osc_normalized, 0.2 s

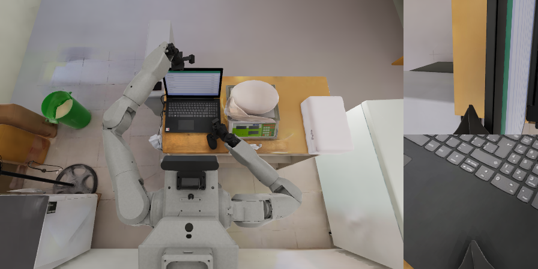R 489 -109 112, 63 46 -62, 58 -81 -1, 0. L 798 90 323, 20 -25 -95, -98 -1 -21, 0. Camera 46 -36 1338, 30 0 -95, 1 -100 0

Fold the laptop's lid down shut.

[0.000, 0.004, 0.000, 0.000, 0.000, 0.000, 1.00, -0.134, 0.001, 0.026, -0.001, -0.042, 0.003, 1.00]
